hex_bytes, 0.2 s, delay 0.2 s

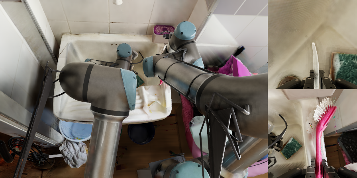R 248 833 511, 1 99 11, 100 0 -9, 15. L 66 1080 589, 11 99 12, 73 0 -68, 13. Camera 862, 9 91 40, 99 -10 0

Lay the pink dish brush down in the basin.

800800800800800800FFB7F97FB803800800800A7F
